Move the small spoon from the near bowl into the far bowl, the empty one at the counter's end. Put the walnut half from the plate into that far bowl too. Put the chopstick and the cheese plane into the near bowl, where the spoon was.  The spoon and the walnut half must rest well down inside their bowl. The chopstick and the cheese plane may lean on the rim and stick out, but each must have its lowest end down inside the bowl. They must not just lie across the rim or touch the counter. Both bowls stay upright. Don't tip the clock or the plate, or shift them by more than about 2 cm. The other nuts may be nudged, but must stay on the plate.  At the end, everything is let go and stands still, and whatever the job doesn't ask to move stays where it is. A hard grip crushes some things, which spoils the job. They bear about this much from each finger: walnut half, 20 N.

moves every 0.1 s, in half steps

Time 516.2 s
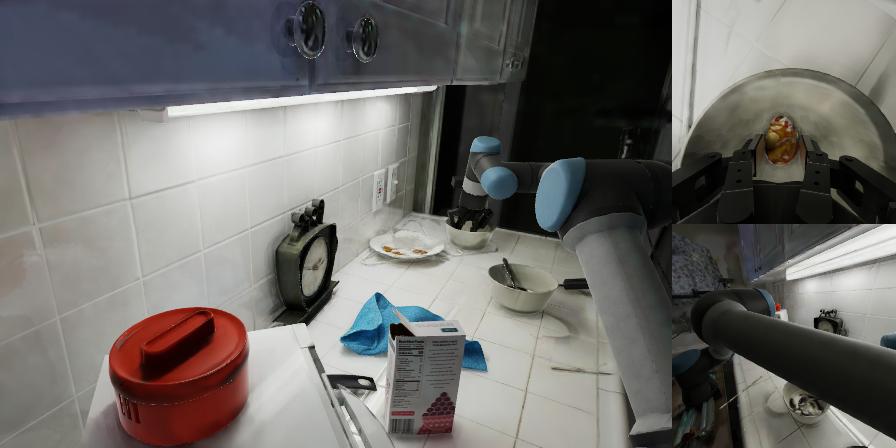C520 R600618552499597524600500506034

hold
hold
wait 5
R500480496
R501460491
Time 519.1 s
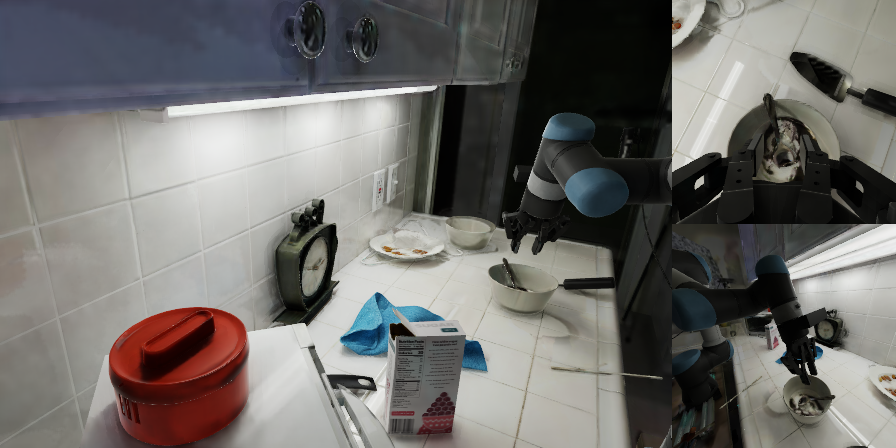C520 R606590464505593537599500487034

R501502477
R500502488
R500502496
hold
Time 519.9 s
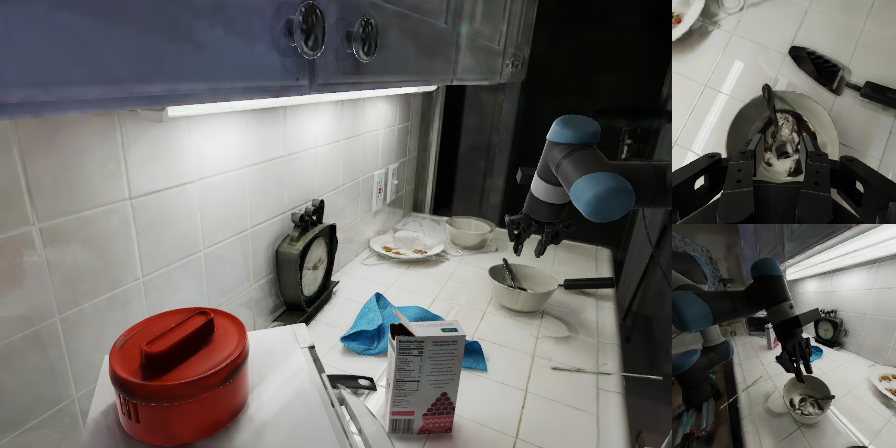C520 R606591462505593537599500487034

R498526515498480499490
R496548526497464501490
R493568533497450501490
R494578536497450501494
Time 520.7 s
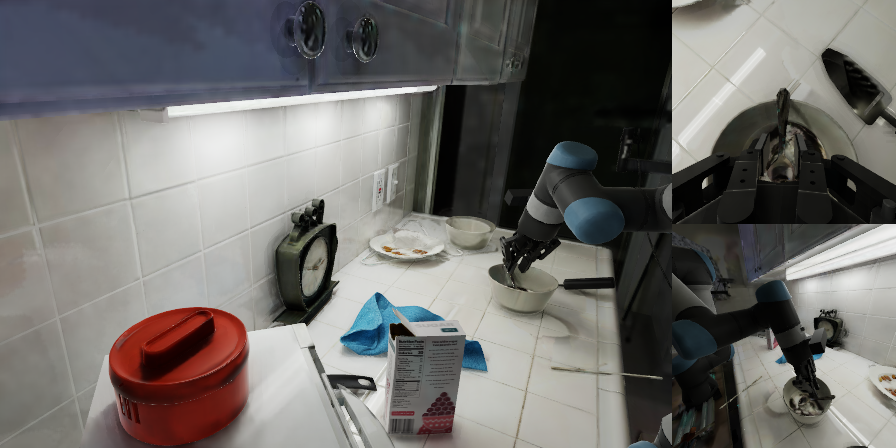C520 R604605469494593536599500516024

R498560522498492499500
R498542515
R499528509
R500518504
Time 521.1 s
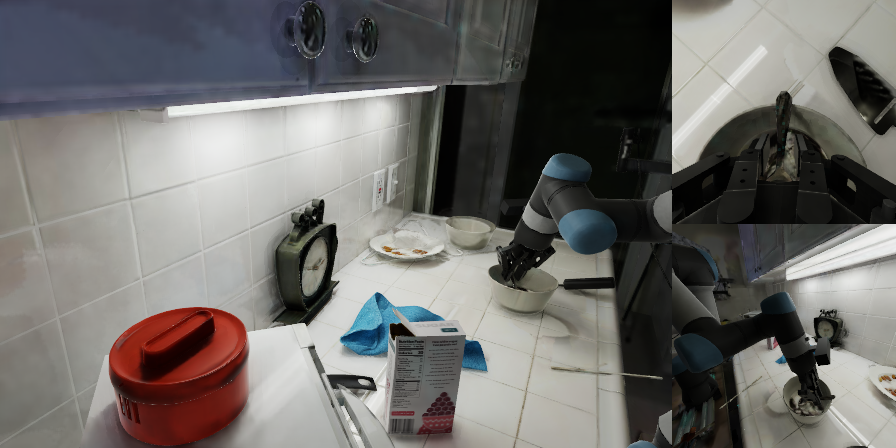C520 R604610471494593535598500519024

R499510502
R500506500
R500504500
hold
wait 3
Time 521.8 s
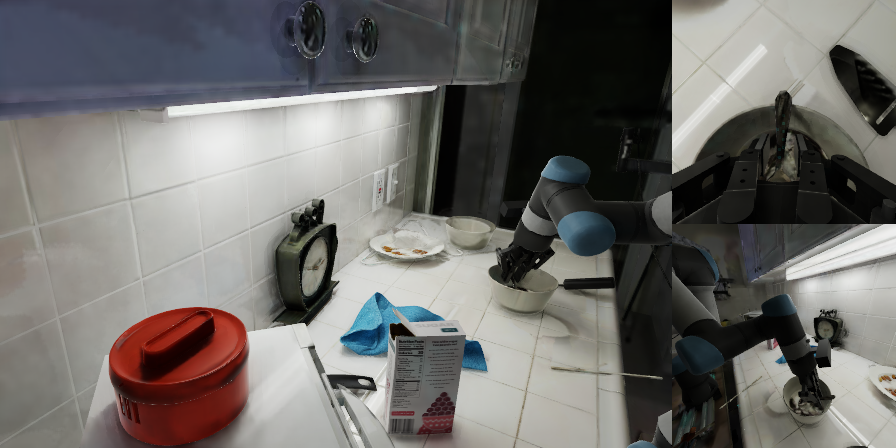C520 R604611471494593535598500519024

hold
hold
R500500500500500500476
R500500500500500500476
R500500500500500500476
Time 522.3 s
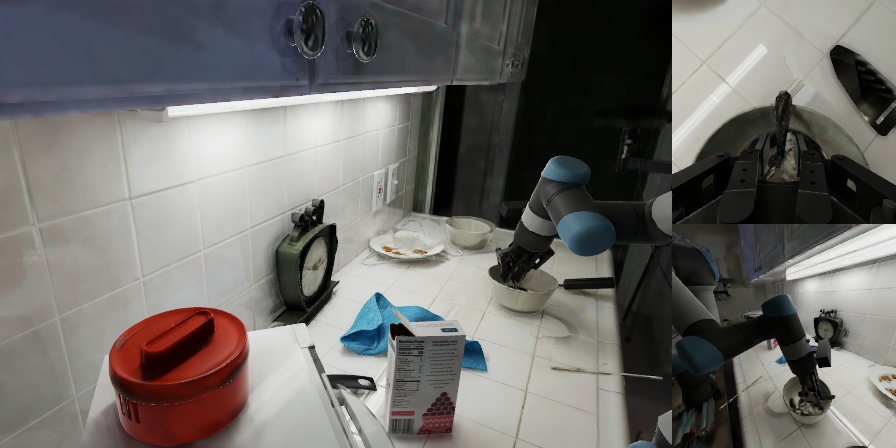C520 R604611471494593535598500519021

hold
R500500500500500500483
R500500500500500500491
R500500500500500500491
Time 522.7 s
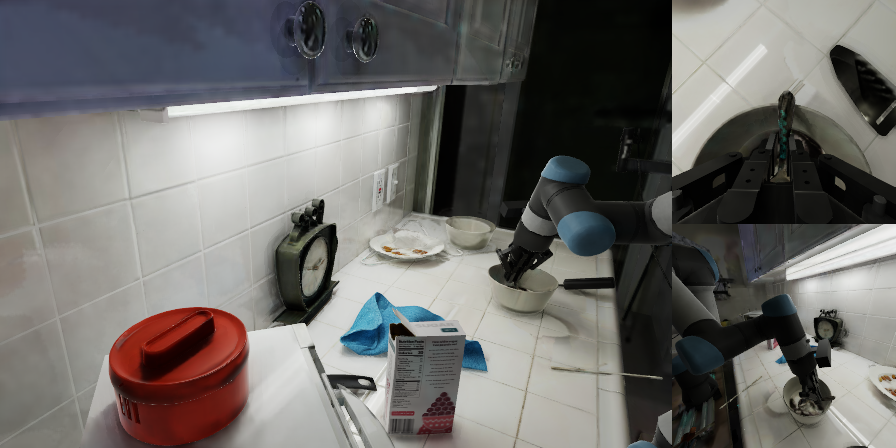C520 R604611471494593535598500519009

R499480497500500500491
R500460496
R501416491
R502376489
R502354497
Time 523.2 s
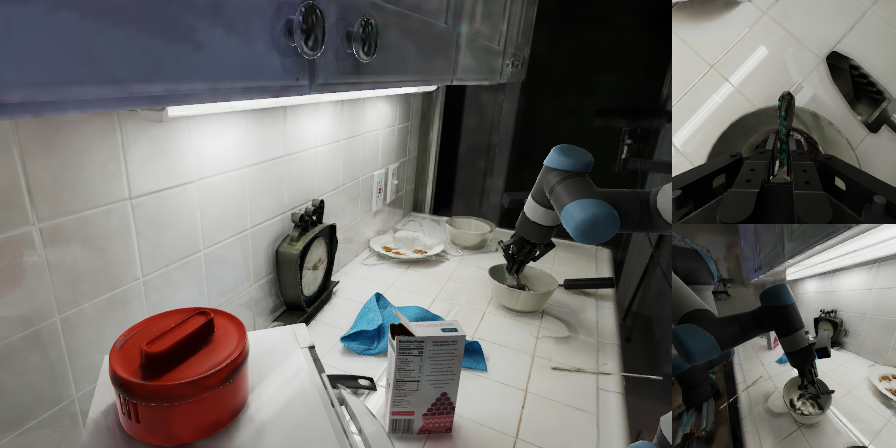C520 R604604470494594535598500519009

R504342505
R503364540502502501491
R505388574500504500491
R503428625500506500491
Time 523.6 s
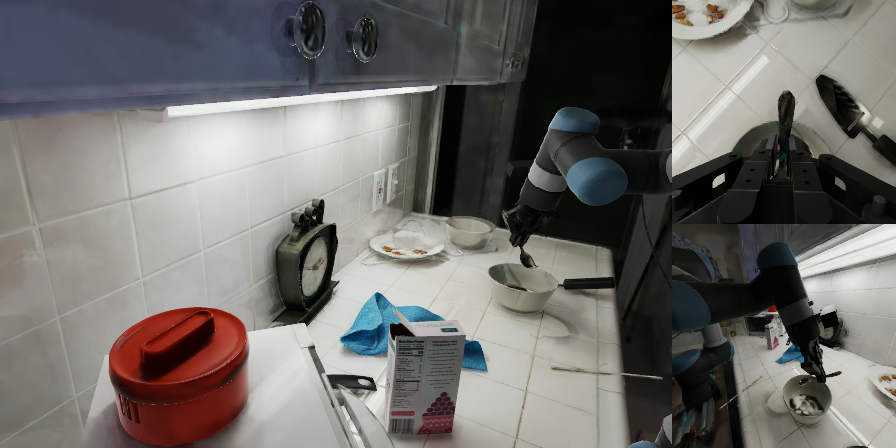C520 R604588474494594535598500519009

R503460667499510502491
R501486700497510501491
R500502720497512501491
R499510729497512501491
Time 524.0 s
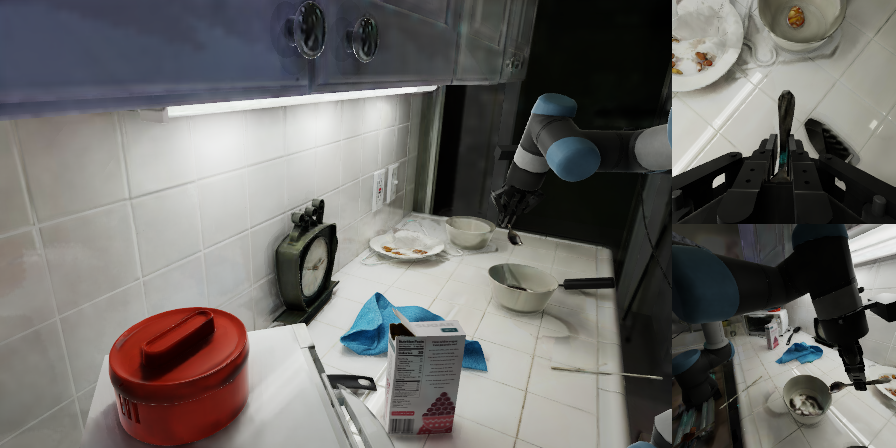C520 R605584496495594534599500515009

R499514734498512499491
R499516726498510499491
R498516719498510499491
R499514696498510499491
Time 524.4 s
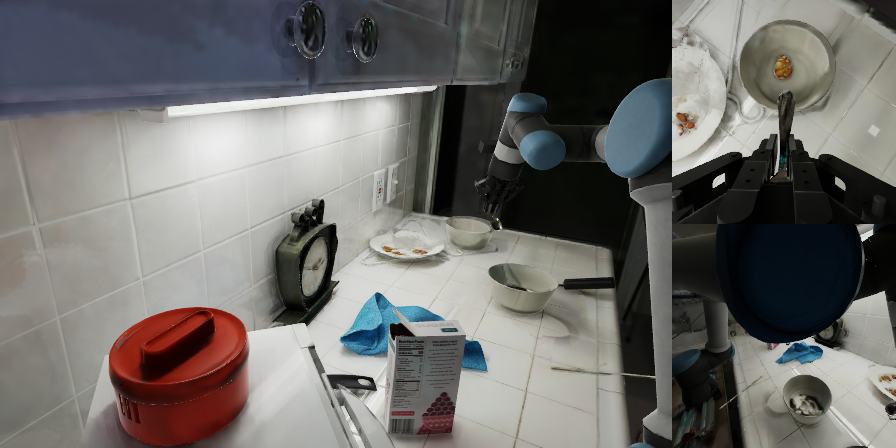C520 R605586523497594533599500510009

R499512674497508501491
R499510639497508501491
R499508613497506501491
R500506575
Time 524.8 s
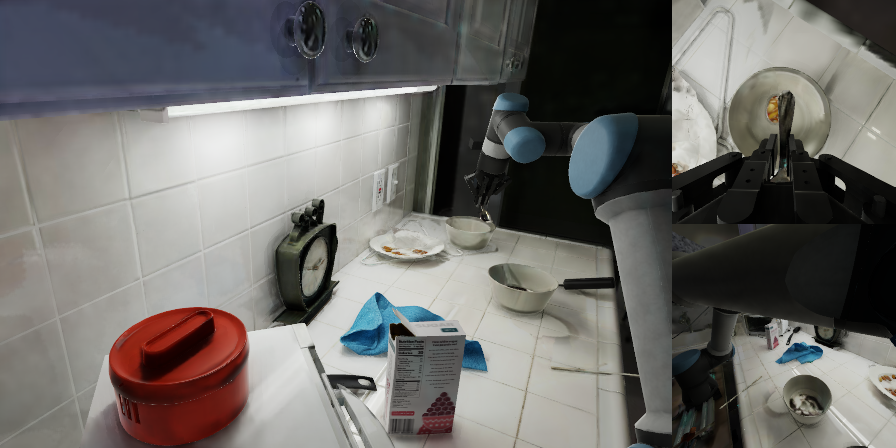C520 R604587541498595532600500507009

R501504548
R500502526
R500502514
R500500507
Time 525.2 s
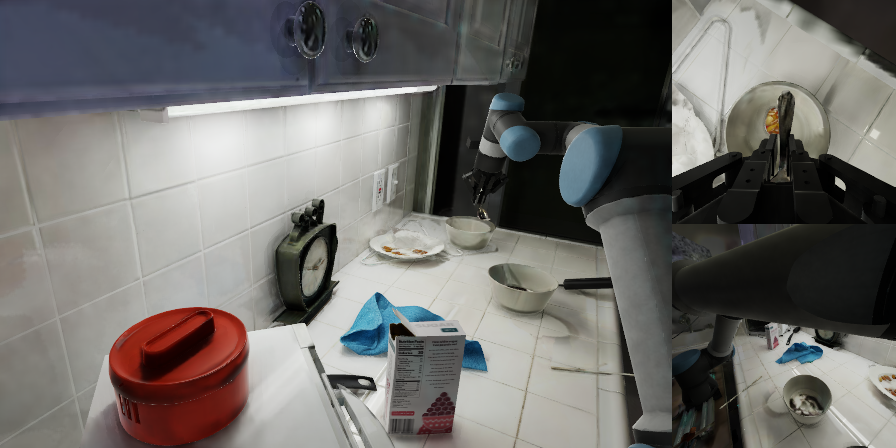C520 R604588546498595532600500507009

hold
hold
hold
hold
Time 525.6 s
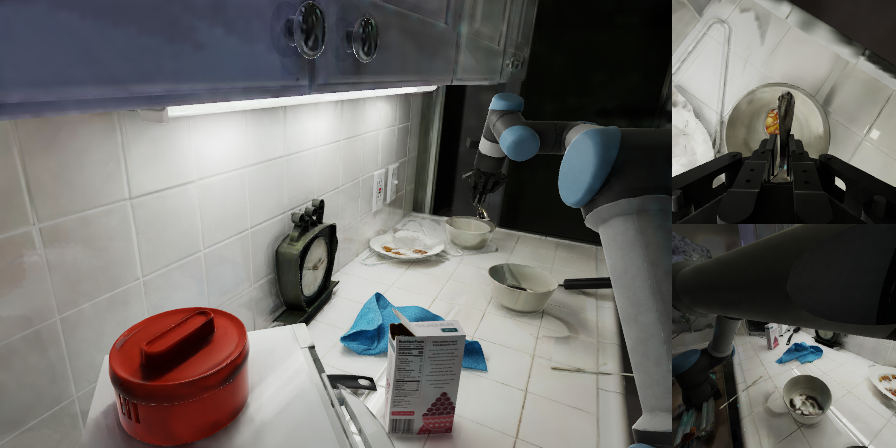C520 R604588546498595532600500506009

hold
R498520511
R498540522496500500491
R496576536493500500491
R496606547489500498491
R498618541491500499491
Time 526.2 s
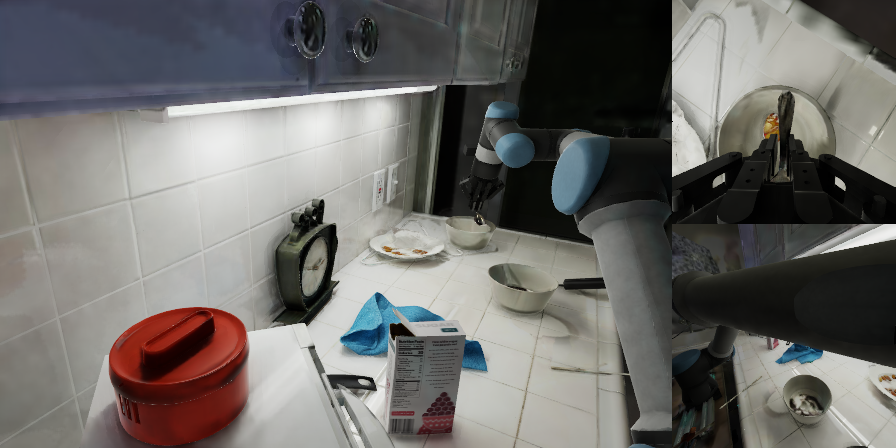C520 R604595550498596530600500506009

R498622529494500498491
R498604518
R499586509
R500560504
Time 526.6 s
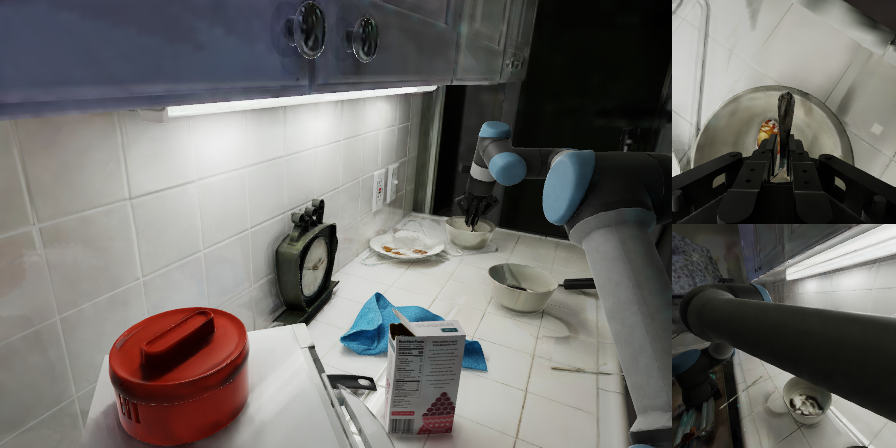C520 R604607552499596528600500506009

R500538500
R500522500
R500512500
R500508500
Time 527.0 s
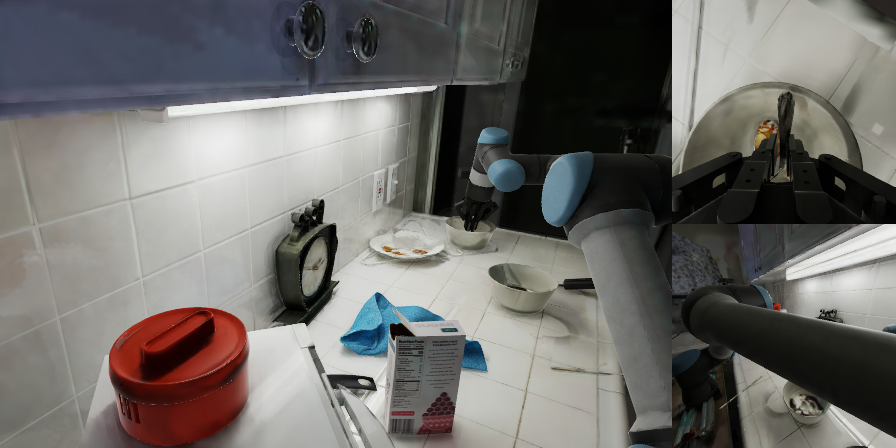C520 R604611553499596528600500506009

R500506500
R500504500
hold
hold
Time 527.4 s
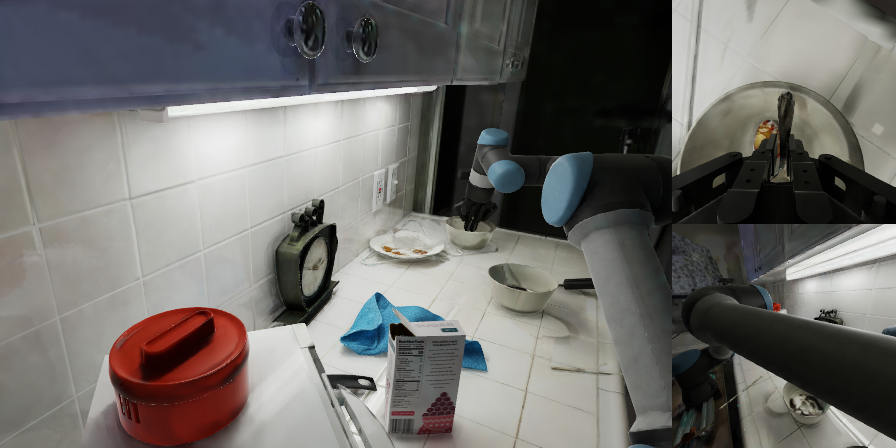C520 R604612553499596528600500506009

hold
hold
R500500500500500500531
R500498500500500500531
R500498500500500500531
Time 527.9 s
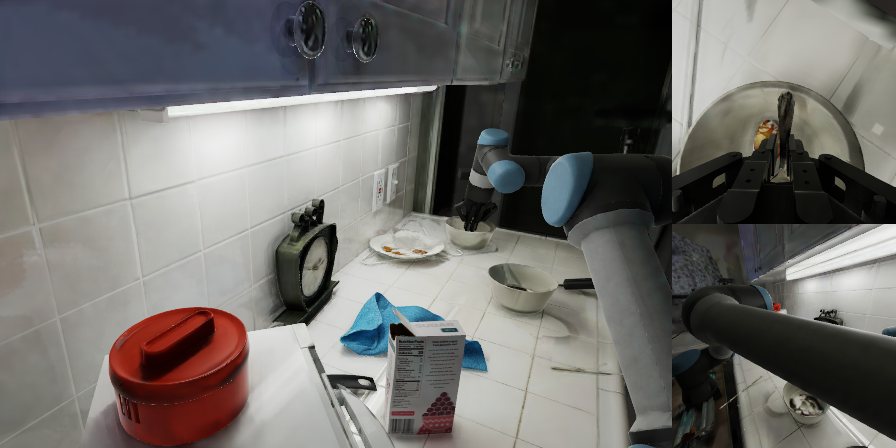C520 R604612553499596528600500506011

R500498500500500500531
R500498500500500500529
R500498500500500500513
hold
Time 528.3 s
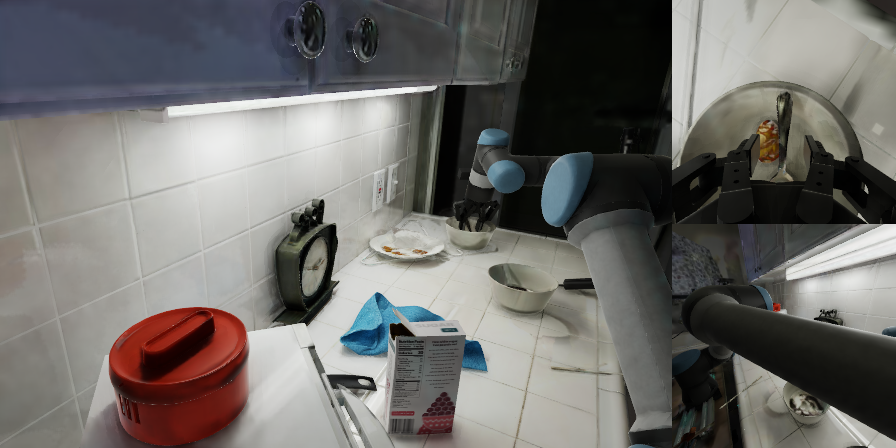C520 R604612553499596527600500506040

hold
R500480496
R501460491
R503420481
R504384472
R516376449500492500500
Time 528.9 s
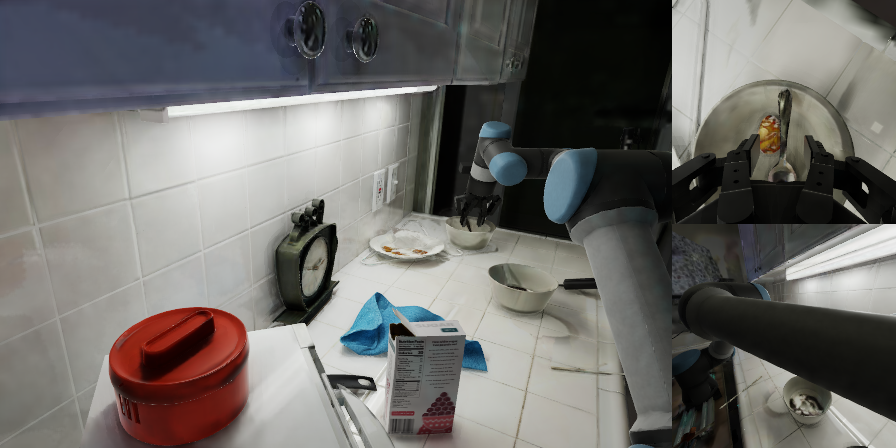C520 R604605551499596527600500506041

R529376431500484500500
R556410396500470500500
R580446366500458500500
R600478338500446500500
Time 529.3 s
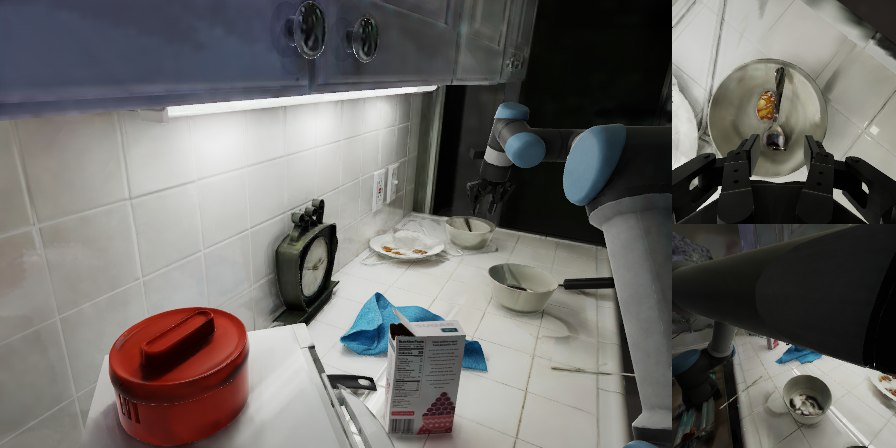C520 R609594540496596526599500517041

R613498321500440500500
R621510309500436500500
R624516304500434500500
R625518302502432501500
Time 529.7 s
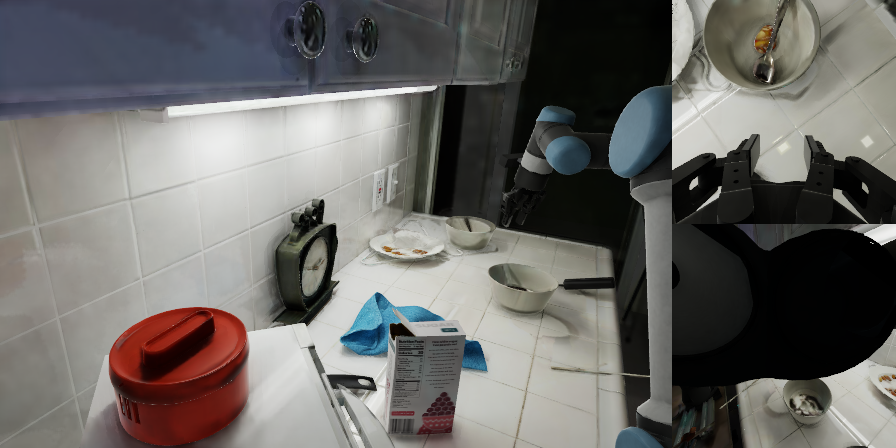C520 R623595518489597523591500542041

R626520301502432501500
R621520309502434501500
R616520318502436501500
R603518338500444500500
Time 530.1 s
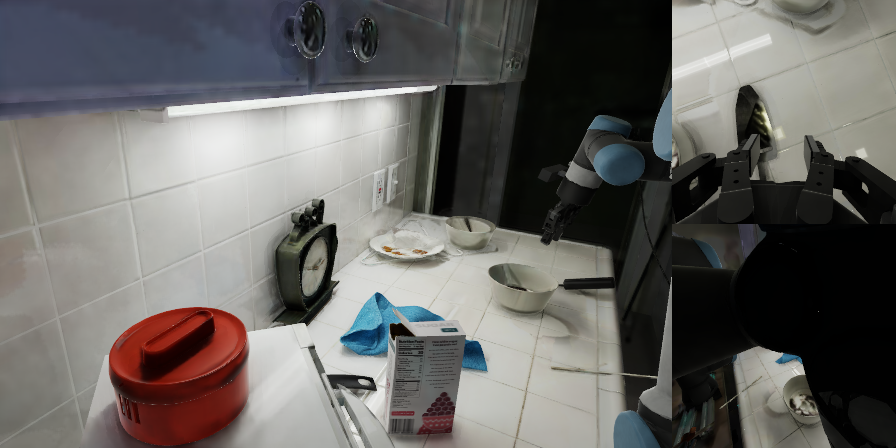C520 R638598495483597519576500565041

R592516355500450500500
R575512382500460500500
R559510403500468500500
R540506433500478500500
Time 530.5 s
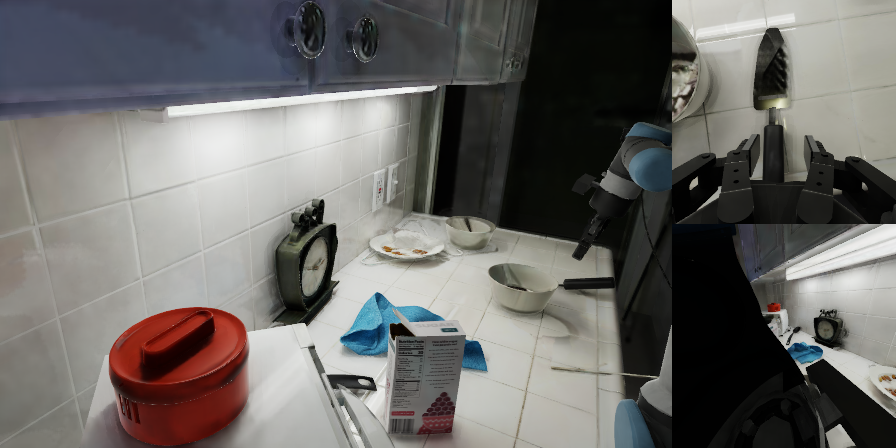C520 R648599480480597516563500578041

R525504457500486500500
R515500476500492500500
R509500486
R504498493
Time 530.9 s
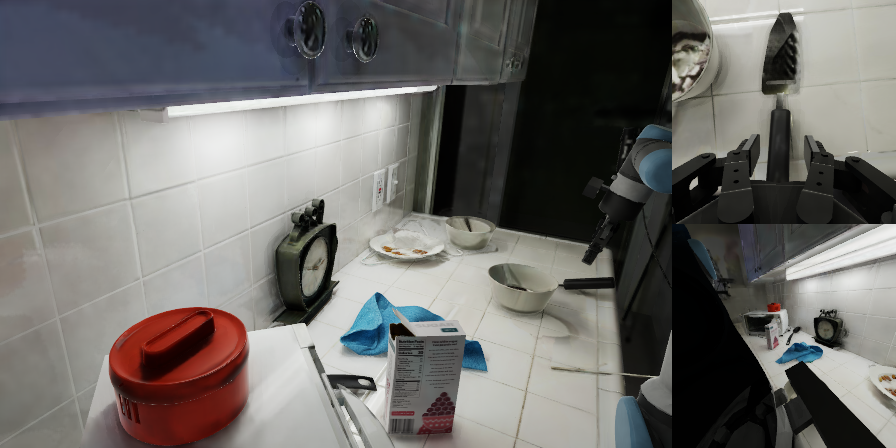C520 R650600477479597515559500581041

R503498495
hold
hold
hold
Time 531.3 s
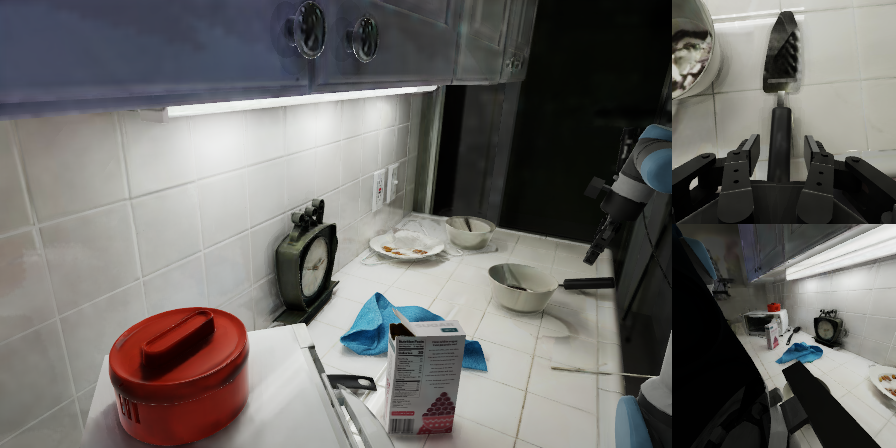C520 R650600476479597515559500581041

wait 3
R495520504
R490540505
R486564508500502500500
R482584510
R482590510
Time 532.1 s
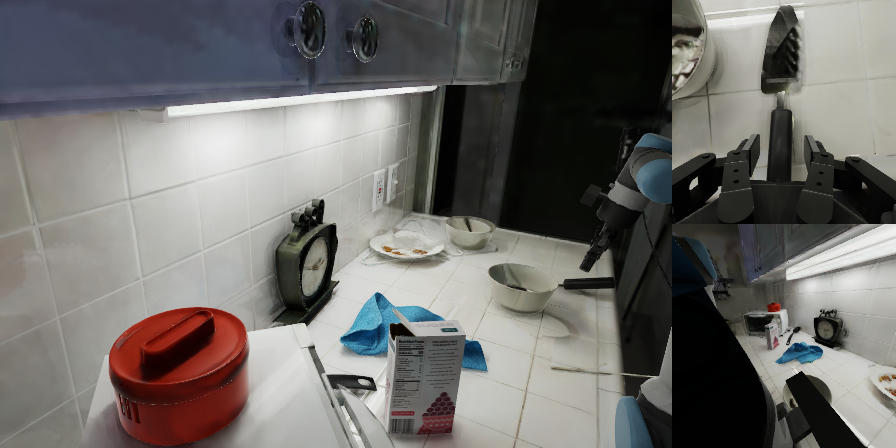C520 R649606477479597515559500581041

R482590510
R486580508
R487570506
R491550504
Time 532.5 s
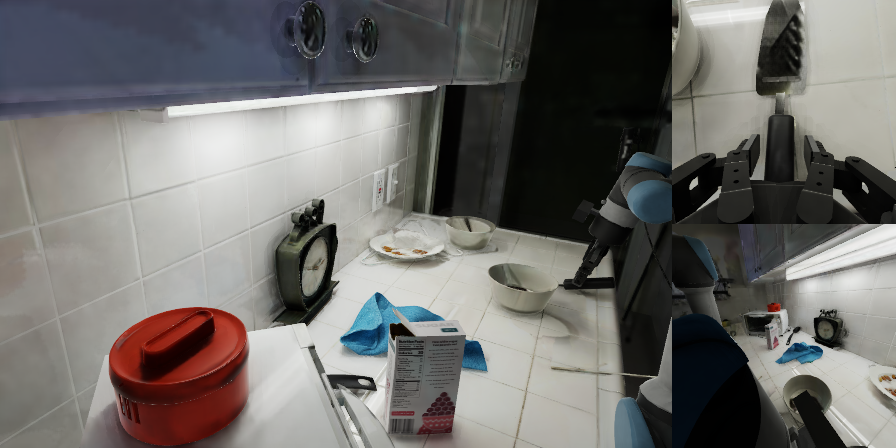C520 R647615478479597515560500580041

R493534503
R496522502
R496514502
R497508501
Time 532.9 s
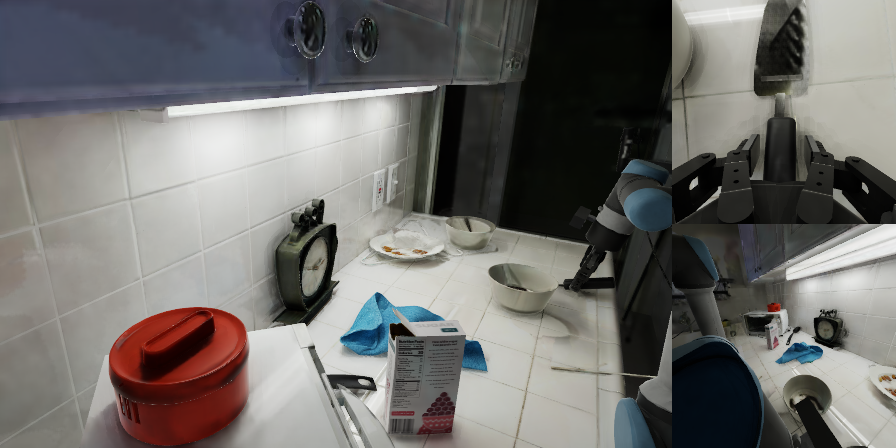C520 R647618478479597515559500580041

hold
hold
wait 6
R502496501
R502496501
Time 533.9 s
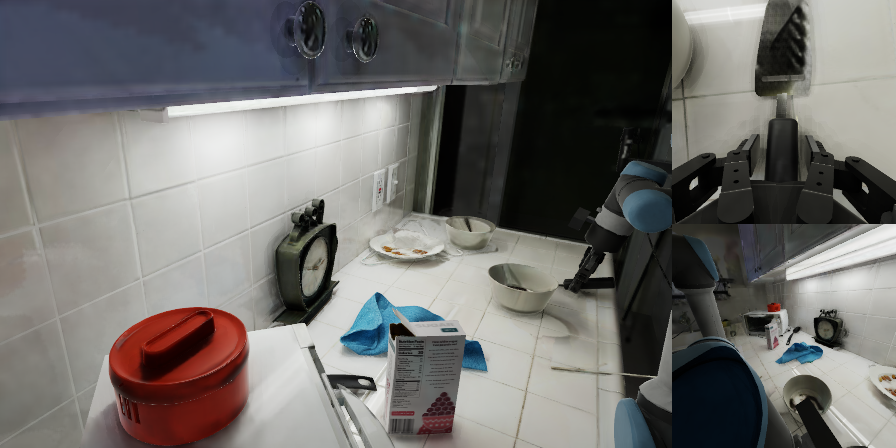C520 R646619478479597515559501580041

hold
hold
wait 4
R500500500500500500460
R500500500500500500460
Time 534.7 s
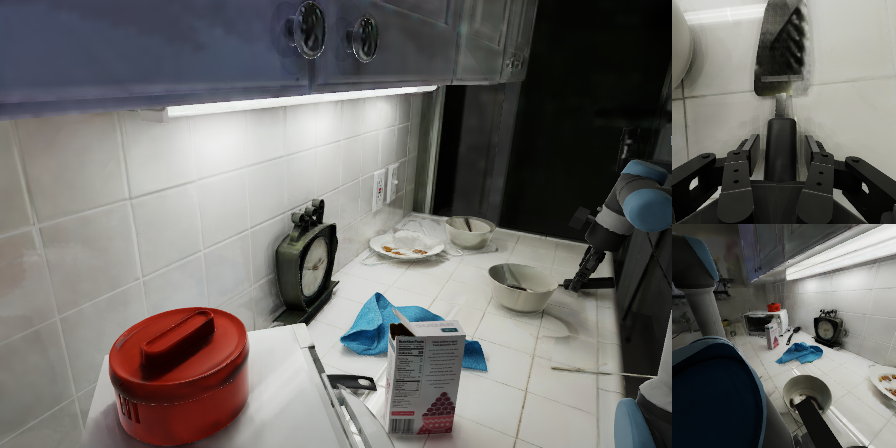C520 R647618478479597515559500580041

R500500500500500500460
hold
R500500500500500500466
R500500500500500500474
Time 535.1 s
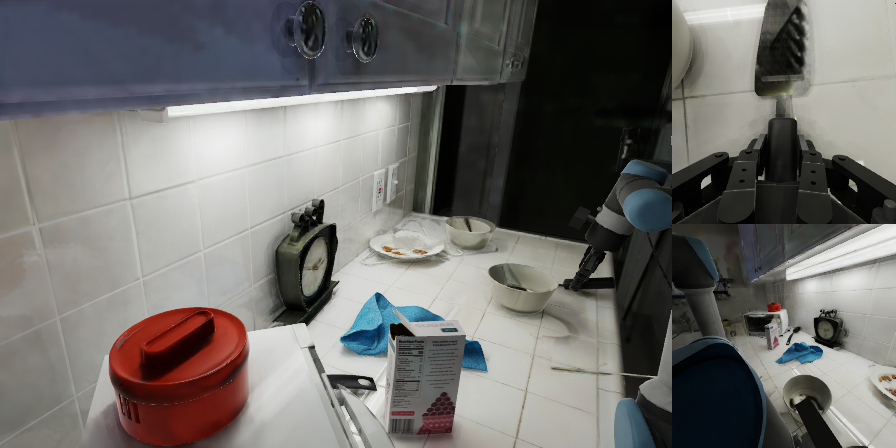C520 R647618478479597515559500580026

R500500500500500500474
R500482500500500500474
R500462500
R500422500
R500386500
R496356495501496498490
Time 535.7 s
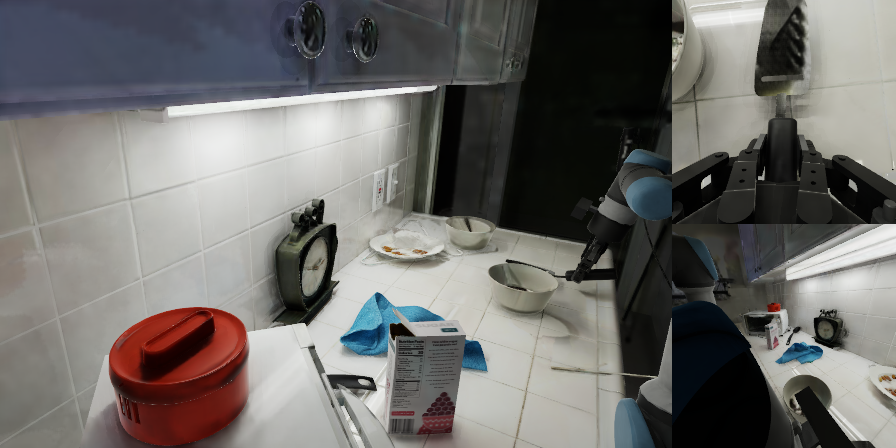C520 R647611478479597515559500580026

R492336490499494497490
R478348472496478488490
R462366455493464481490
R443396433489446472490
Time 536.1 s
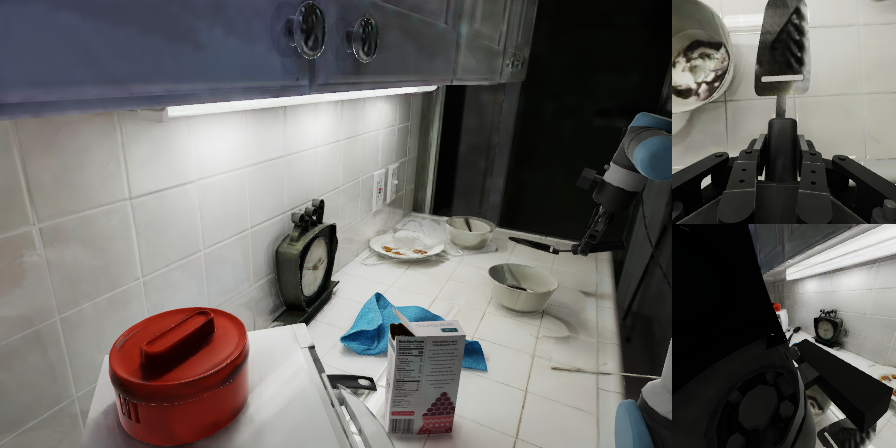C520 R645593475482598512553499585026

R432420417486432465490
R429440415486430463490
R432452417486430463490
R441464429489440469490
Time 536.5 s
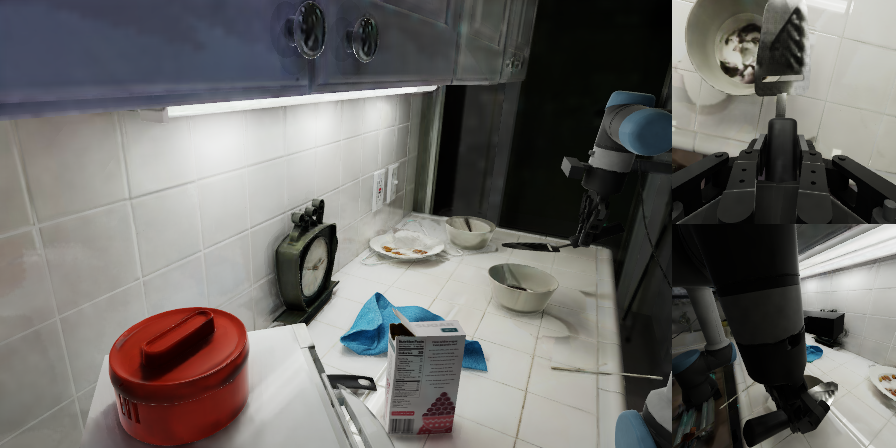C520 R637585466494600503528498596026

R450472440490450475490
R465480459492466483490
R478490472495478490490
R486496484497488493490
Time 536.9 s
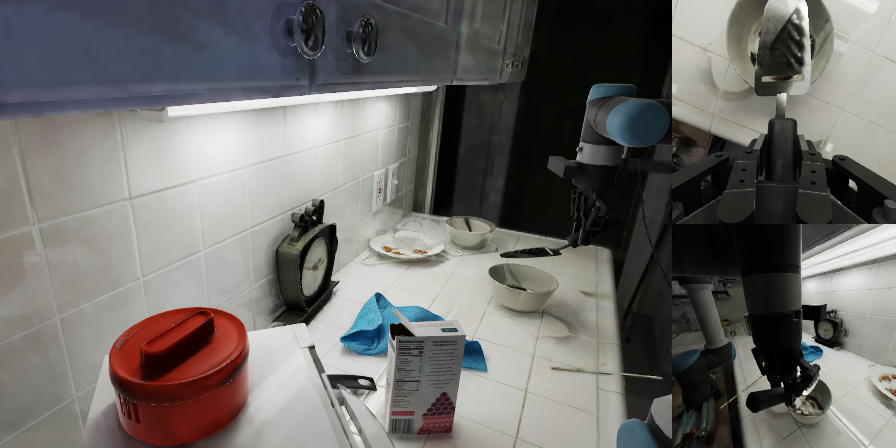C520 R632582460502600500512500599026

R494498491499494497490
R496500495
R498502496
R497502498
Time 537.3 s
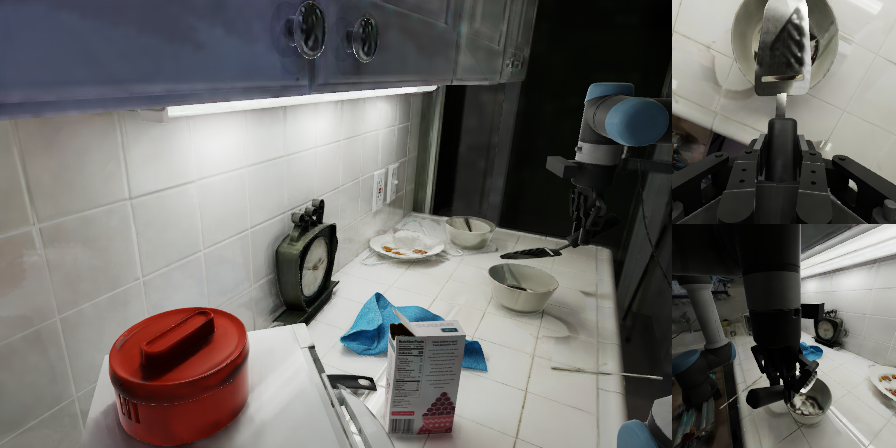C520 R632581459503600500510500600026

hold
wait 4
R500512500499500487490
R500524500496500476490
R498540499496500462490
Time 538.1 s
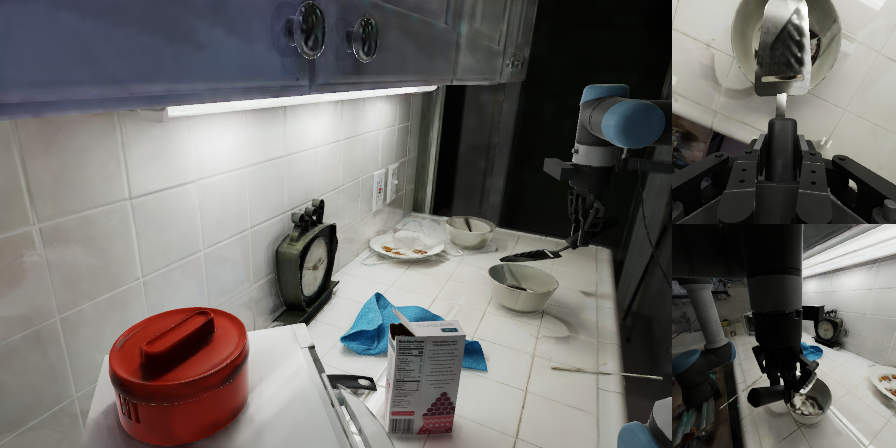C520 R632582459507600499510500600026

R497552498494500454490
R491566499495500459490
R486576500497500467490
R486572500498500477490
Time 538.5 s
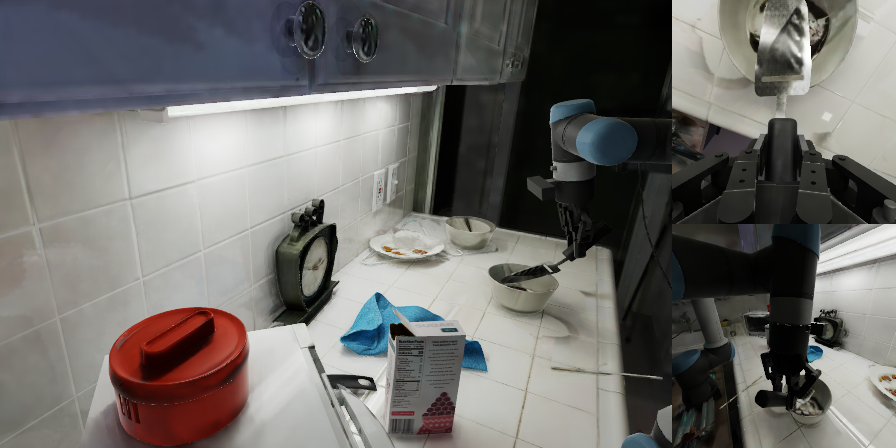C520 R631589459524597498510500600026

R488566500499500487490
R493548500500500493490
R497532501
R500518500
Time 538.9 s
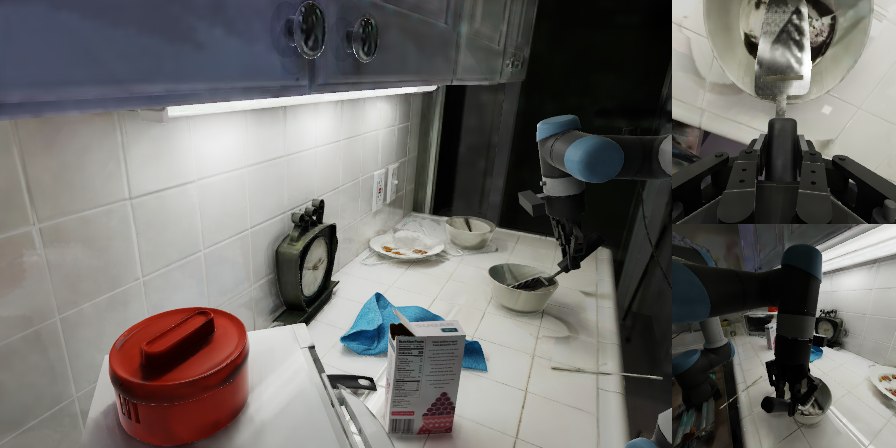C520 R630595459528596498509500600026

R500510500
R500506500
R500504500
hold
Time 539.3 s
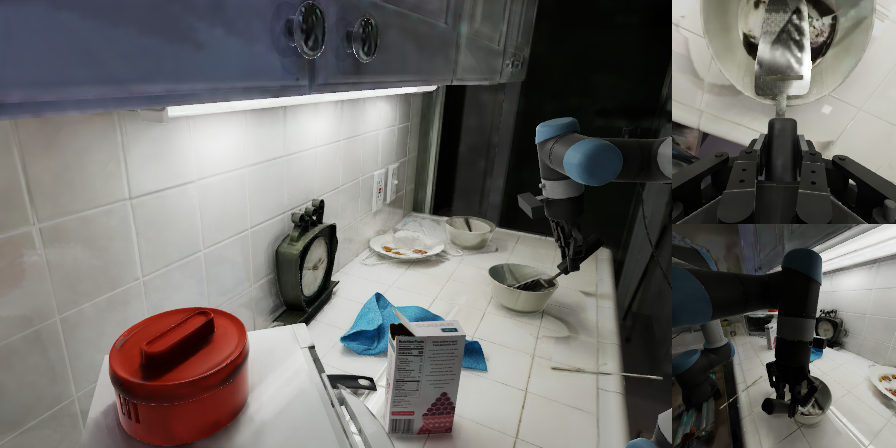C520 R629596459528596498510499600026

hold
hold
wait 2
R500500500500500500514
R500500500500500500513
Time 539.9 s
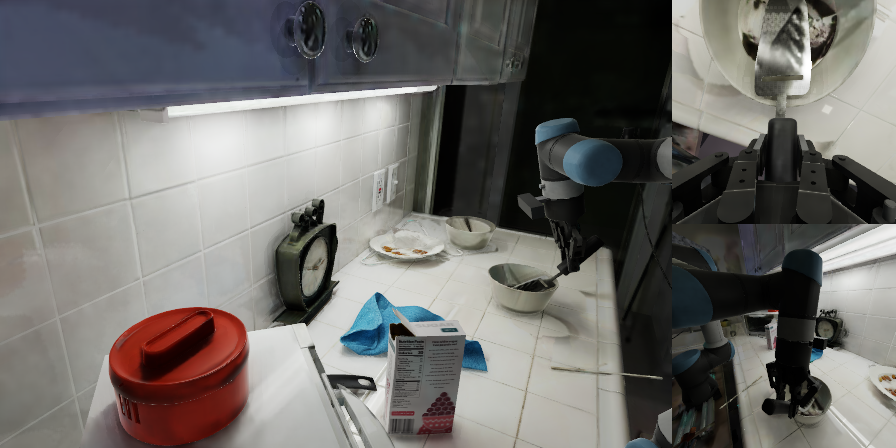C520 R630596459528596498510500600026

R500500500500500500513
R500500500500500500513
R500500500500500500513
hold
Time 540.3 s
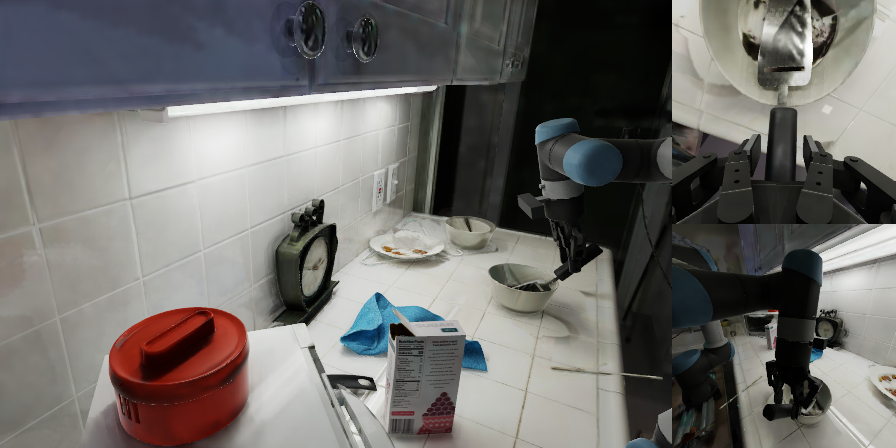C520 R630596459528596498510500600039

hold
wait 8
R497478501
R493458500
R490432494
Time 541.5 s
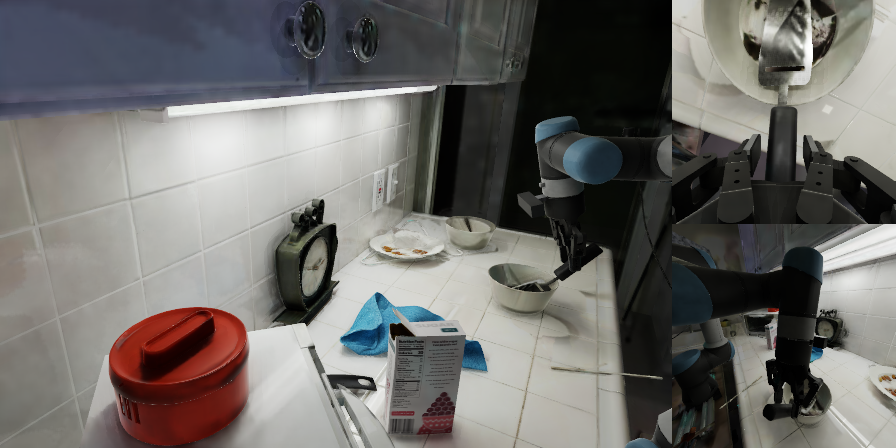C520 R629596459528596497510500600039

R489414488501500503500
R493424455502502508500
R497440422500502514500
R505466376503502521500
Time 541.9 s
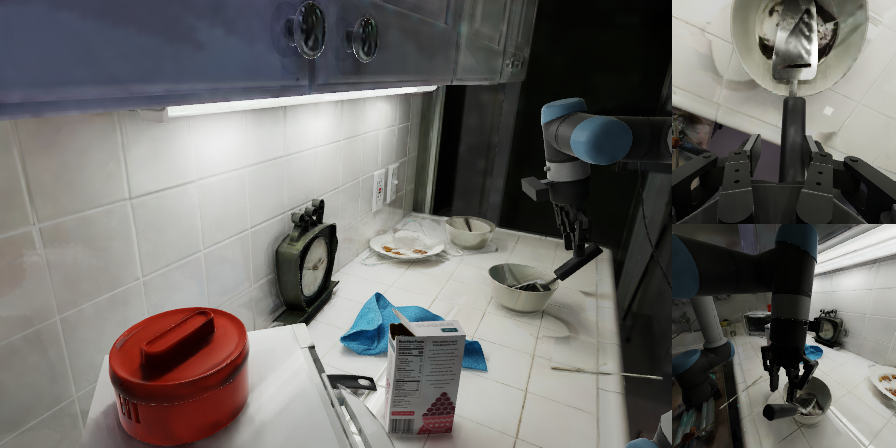C520 R628586455526597497510500600039

R511486337503502528500
R516514311504504531500
R518536296504504531500
R519560299503504528500
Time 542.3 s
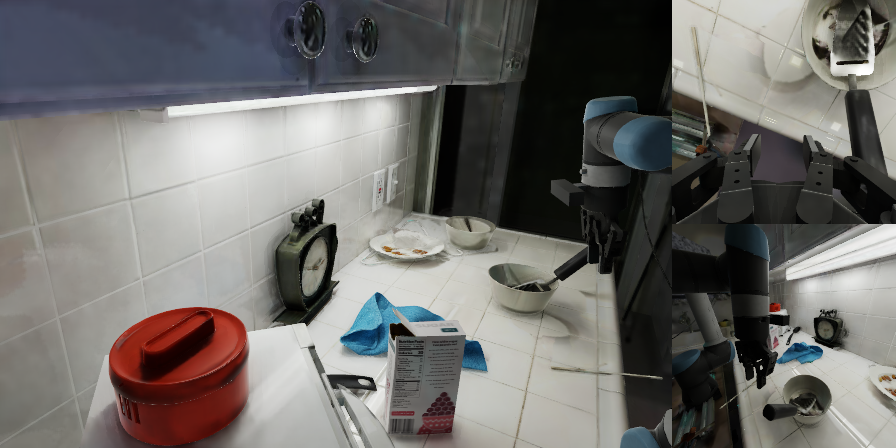C520 R630587434514599498511500599039

R517578305503502525500
R515582327503502521500
R513580345504502519500
R510570376505502515500
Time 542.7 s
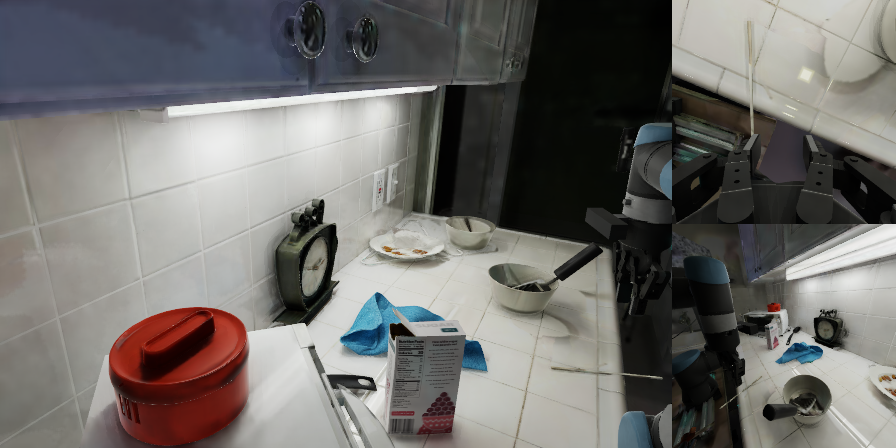C520 R632596412505600499512501599039

R508558398504502512500
R505540432502500508500
R503526457
R502514478
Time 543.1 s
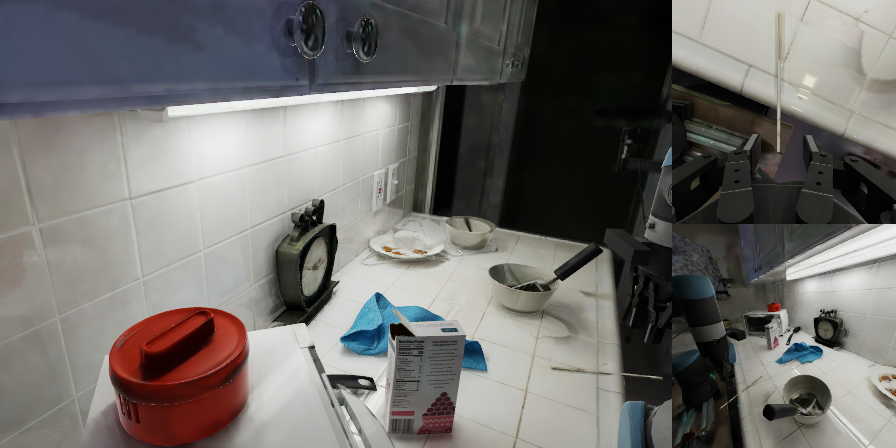C520 R633601402501600500512500599039

R500508488
R500504496
hold
hold
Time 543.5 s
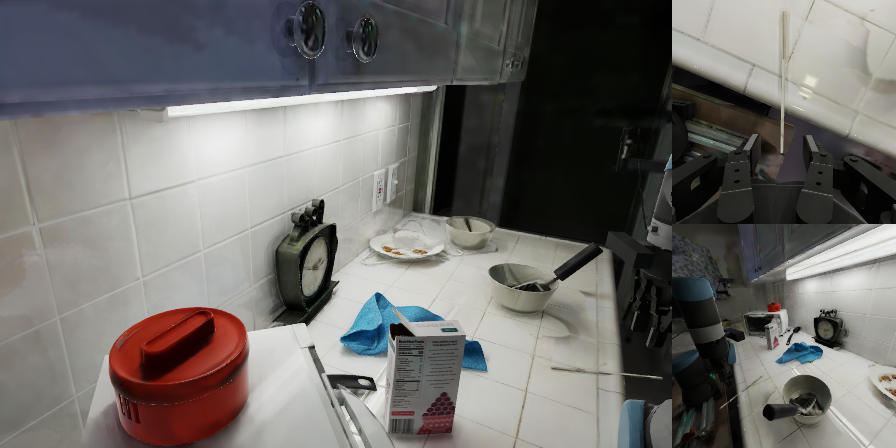C520 R633602401500600500512500599039

hold
hold
R504520498500500500482
R508540498500500500482
R511566498500500500482
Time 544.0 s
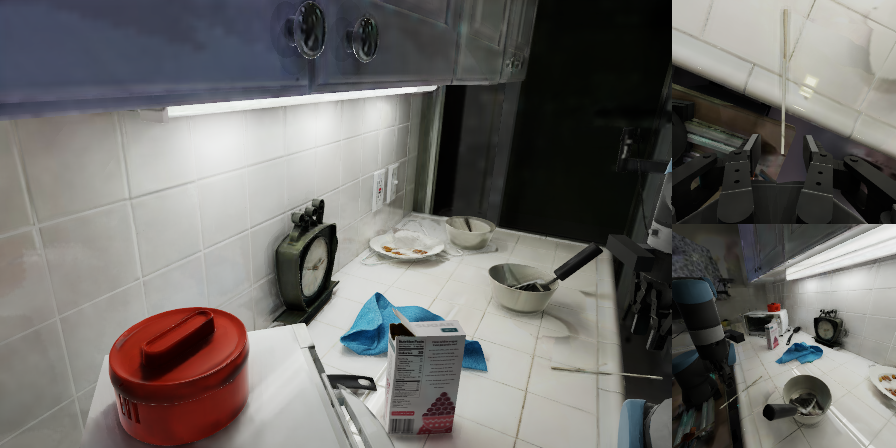C520 R633604401500600500512500599036

R515584498
R515584498500500500489
R513578499
R510566499
